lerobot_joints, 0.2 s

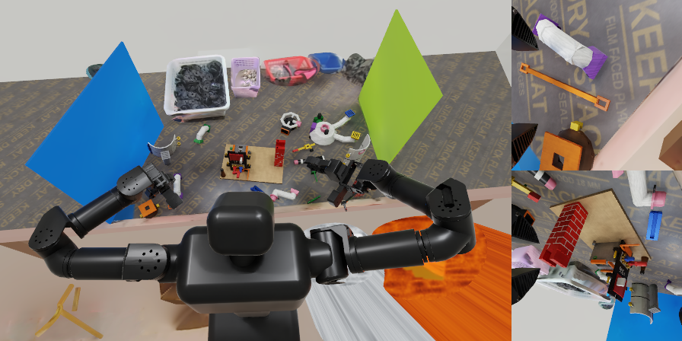R joints -7 -119 31 -126 22 -15 -20, 410 -252 205, 58 69 -44, 7 49 87, 26. L joints -102 88 -111 -132 -31 0 -77, 376 364 82, 27 21 -94, -66 75 -2, 78. Camera -167 -34 1178, 49 0 -87, -3 -100 -1
{"right_j1.pos": -6.8, "right_j2.pos": -119.0, "right_j3.pos": 30.6, "right_j4.pos": -126.0, "right_j5.pos": 21.7, "right_j6.pos": -14.5, "right_j7.pos": -19.7, "right_grip.pos": 28, "left_j1.pos": -101.6, "left_j2.pos": 87.8, "left_j3.pos": -111.2, "left_j4.pos": -131.8, "left_j5.pos": -30.9, "left_j6.pos": 0.2, "left_j7.pos": -77.4, "left_grip.pos": 83}

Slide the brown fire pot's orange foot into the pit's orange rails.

{"right_j1.pos": -6.8, "right_j2.pos": -119.0, "right_j3.pos": 30.6, "right_j4.pos": -126.0, "right_j5.pos": 21.7, "right_j6.pos": -14.5, "right_j7.pos": -19.7, "right_grip.pos": 29, "left_j1.pos": -101.5, "left_j2.pos": 93.1, "left_j3.pos": -111.5, "left_j4.pos": -134.4, "left_j5.pos": -33.8, "left_j6.pos": -4.0, "left_j7.pos": -76.2, "left_grip.pos": 83}
